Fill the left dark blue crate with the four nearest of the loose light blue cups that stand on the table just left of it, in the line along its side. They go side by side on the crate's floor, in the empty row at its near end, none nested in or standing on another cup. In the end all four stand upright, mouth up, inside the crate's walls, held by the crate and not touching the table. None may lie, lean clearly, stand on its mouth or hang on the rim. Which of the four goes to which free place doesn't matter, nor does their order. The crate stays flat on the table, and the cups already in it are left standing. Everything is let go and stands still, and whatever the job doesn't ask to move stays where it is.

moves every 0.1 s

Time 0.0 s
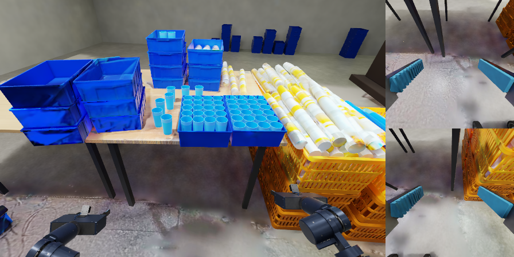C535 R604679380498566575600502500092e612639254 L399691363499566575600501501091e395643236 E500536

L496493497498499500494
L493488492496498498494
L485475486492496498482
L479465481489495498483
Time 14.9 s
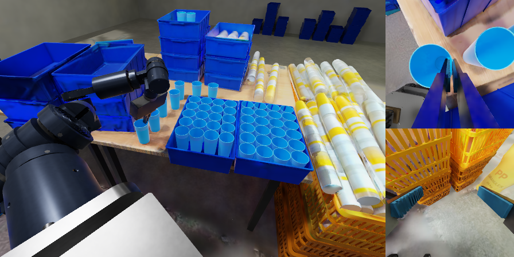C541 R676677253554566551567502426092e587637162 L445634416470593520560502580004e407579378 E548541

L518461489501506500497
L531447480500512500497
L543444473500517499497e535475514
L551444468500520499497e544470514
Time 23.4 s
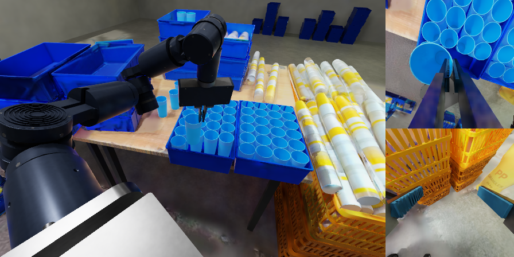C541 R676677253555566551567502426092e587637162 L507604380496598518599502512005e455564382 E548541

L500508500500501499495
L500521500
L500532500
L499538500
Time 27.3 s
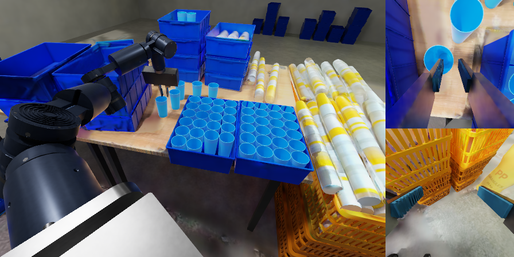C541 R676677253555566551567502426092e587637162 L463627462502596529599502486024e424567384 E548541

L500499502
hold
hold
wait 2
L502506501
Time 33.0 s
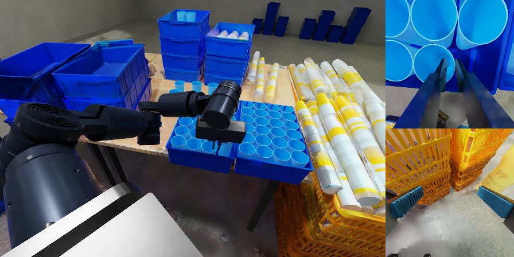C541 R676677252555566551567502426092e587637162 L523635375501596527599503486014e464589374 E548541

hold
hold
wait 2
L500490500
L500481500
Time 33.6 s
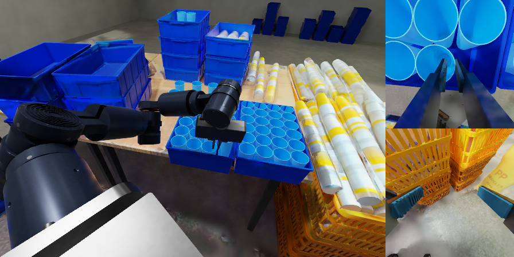C541 R676677252555566551567502426092e587637162 L522633375500596527599504486013e463588374 E548541

L495479510
L490480520501499500500
L481489537503499499500
L474497550503499499500
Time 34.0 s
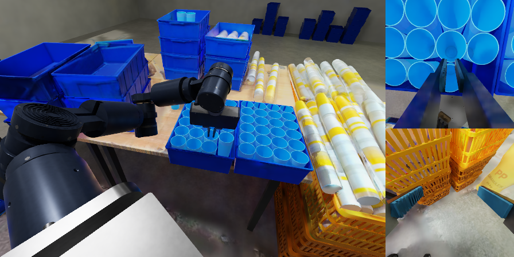C541 R676677253555566551567502426092e587637162 L516626386501595530599503486013e456583378 E548541

L471500556503498499506
L470500558504498499506
L469500558504498499500
L469500558504498498500
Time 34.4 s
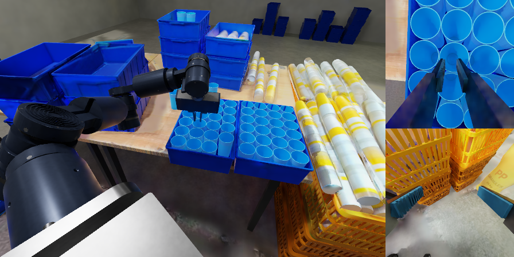C541 R676677252555566551567502426092e587637162 L503626411503594535599502488019e439580382 E548541

L469500558504498498505
L469500558504498499505e474498500
L470500558503498499500e480499499
L470501557503498499500
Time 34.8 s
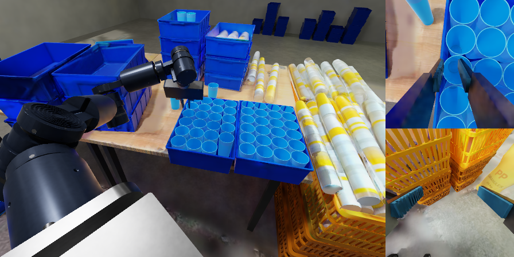C541 R676677252555566551567502426092e587637162 L490626437503592540599501490023e427578383 E548541

L470500557504498499500
L470499558504498499500
L470499558504499498500
L471499557504499498500
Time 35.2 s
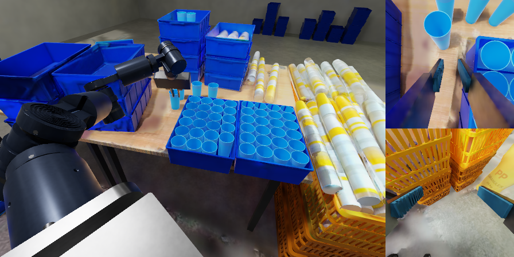C541 R676677253555566551567502426092e587637162 L476626462504589545600500491023e424574383 E548541

L472499555503498499500
L474498552503498498500
L482498538503499498500e518493502
L489498525e517494501
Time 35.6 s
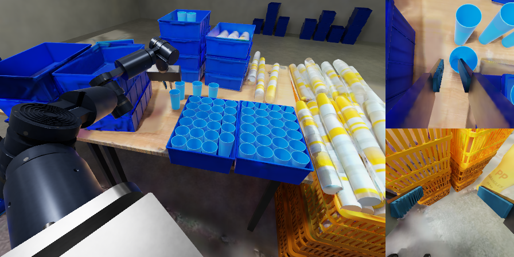C541 R676677252555566551567502426092e587637162 L466626482504587549600499493023e429571384 E548541

L496499512
L501498503
hold
hold
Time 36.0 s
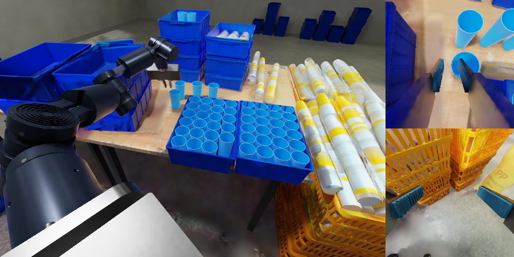C541 R676677252555566551567502426092e587637162 L465626484505587549600499493024e432569384 E548541

hold
L503506500
L506511501
L506516501
L504519501
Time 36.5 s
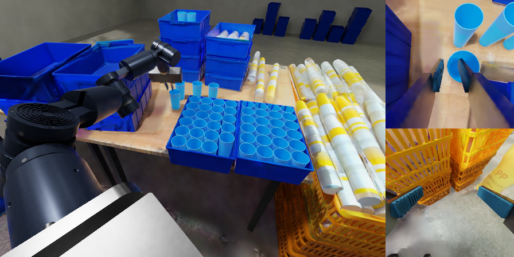C541 R676677252555566551567502426092e587637162 L468631484505587549600499492024e433571384 E548541

L501516500
L500512500
L500507500500499500476
L500503500500499500476
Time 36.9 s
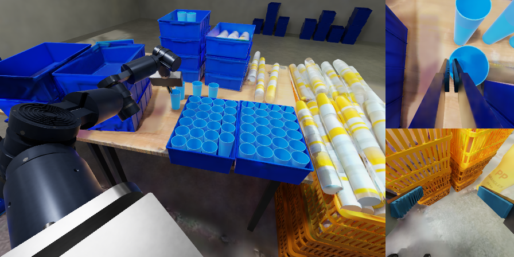C541 R676677252555566551567502426092e587637162 L468635484504587549600499493004e434573384 E548541

L500501500500500500494
hold
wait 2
L500490500
L500480500
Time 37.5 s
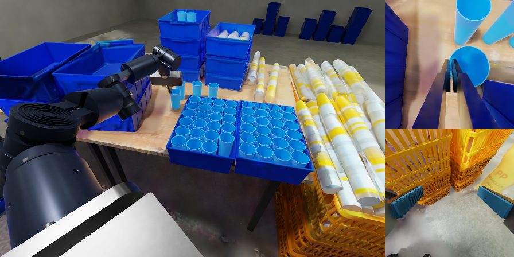C541 R676677252555566551567502426092e587637162 L467633484504587549600499494003e434571384 E548541

L500462500
L501447500
L508443488501504500497
L515444476501507500497
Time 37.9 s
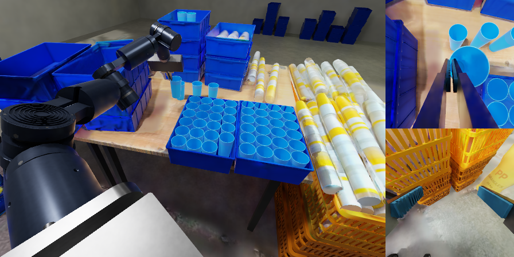C541 R676677252555566551567502426092e587637162 L470611480506587549599499489003e432565385 E548541

L519463462500511500497
L527477452500514500497e484517498
L527492447499515501498e489523497
L530500446499515500498
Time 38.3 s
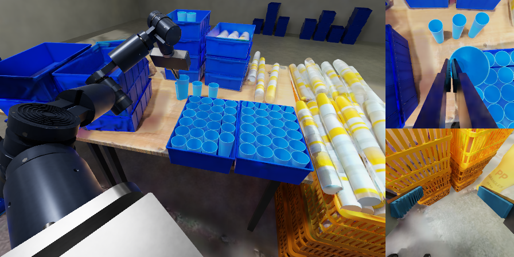C541 R676677252555566551567502426092e587637162 L483602459517587547595499468003e426570384 E548541

L530502445499515500498
L530501445500515501498
L530501446500516501498
L530501446500516500498
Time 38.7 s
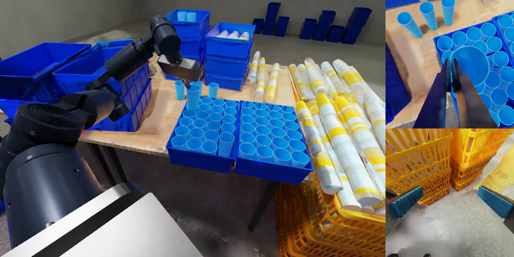C541 R676677252555566551567502426092e587637162 L496602435527587541585499447003e425575383 E548541

L530501445500515500498
L531501445499515500498e517513499
L532500445499516500498e522512499
L532500444500516500498
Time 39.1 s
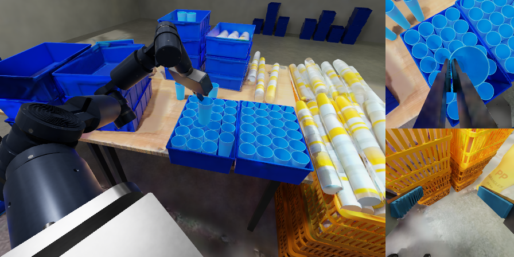C541 R676677252555566551567502426092e587637162 L510603411536587533569499428003e431580382 E548541

L531500444500516500498
L531500445500516500498
L530499448500515500498
L529499449500514500498
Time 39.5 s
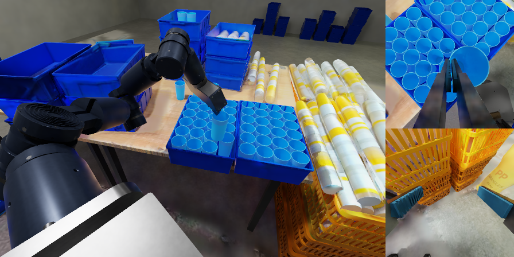C541 R676677252555566551567502426092e587637162 L524603387542588524551499414003e442582381 E548541

L521499463500510500498
L514499476500507500498
L507500489500503500498
L501500498
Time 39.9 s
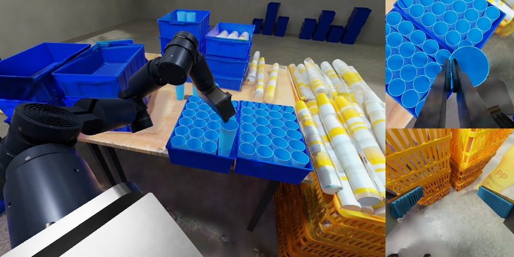C541 R676677252555566551567502426092e587637162 L529603378544588520543499410003e448582380 E548541

hold
hold
L501504500498500500498
L501508500496500501498
L500521500497501501498
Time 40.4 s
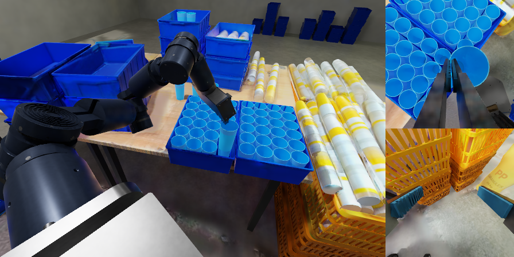C541 R676677252555566551567502426092e587637162 L529606378544588517543496410003e447584380 E548541

L500532500
L499539500
L499542500
L499538500
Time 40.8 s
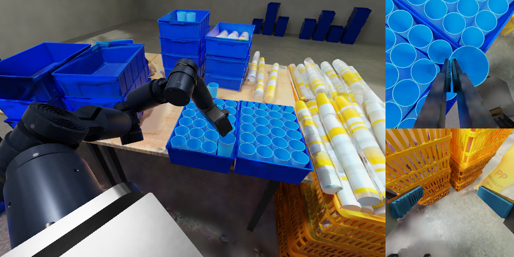C541 R676677252555566551567502426092e587637162 L529622379544588516543496410003e441594377 E548541

L500534500
L500526500
L499519500
L499513500
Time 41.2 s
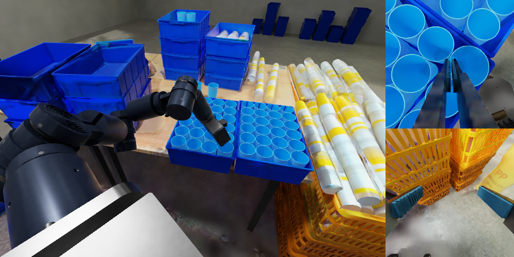C541 R676677252555566551567502426092e587637162 L529632379544588516543495410003e438600375 E548541

L500509500
L500505500499500500514
L500502500499500500510
hold
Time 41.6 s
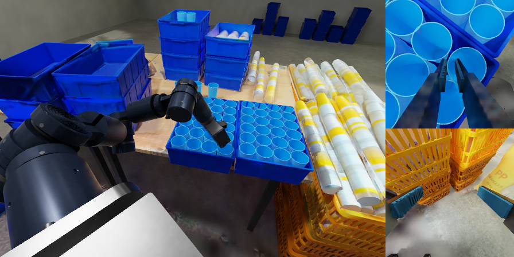C541 R676677252555566551567502426092e587637162 L530634379544588516543495410013e437600374 E548541

hold
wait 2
L499489499
L499478499
L500463501500500500537
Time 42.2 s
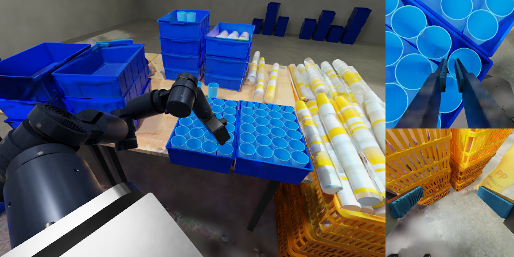C541 R676677252555566551567502426092e587637162 L529628379543589515543495410022e439597376 E548541

L500451501500500500537
L501459500501500500519
L501470500
L500484500
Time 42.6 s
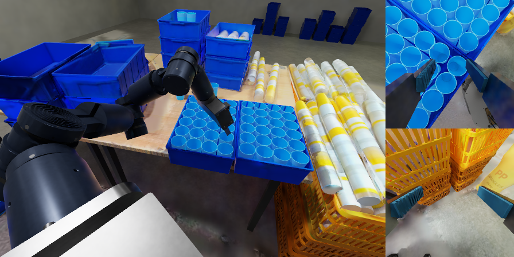C541 R676677252555566551567502426092e587637162 L529612379543589516542496410050e445588379 E548541

L501496500
hold
hold
hold
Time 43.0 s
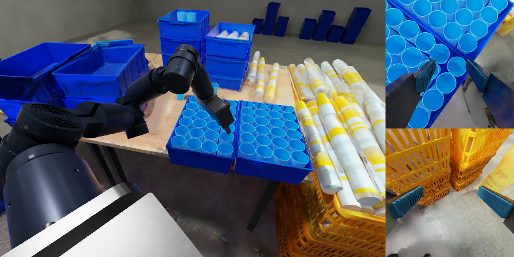C541 R676677252555566551567502426092e587637162 L529612378543589516542496410050e445587379 E548541

hold
hold
hold
hold
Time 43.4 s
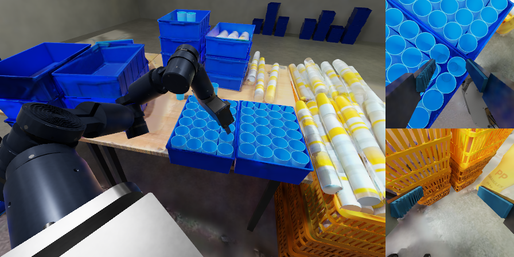C541 R676677252555566551567502426092e587637162 L529612378543589516542496410050e445587379 E548541

hold
hold
hold
hold
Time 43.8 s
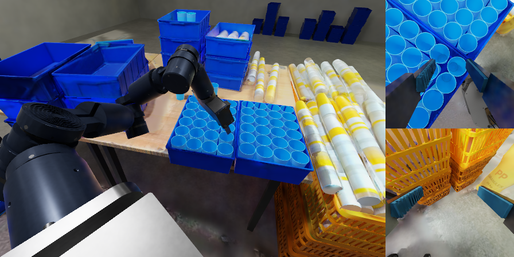C541 R676677252555566551567502426092e587637162 L529612378543589516542496410050e445587379 E548541

done
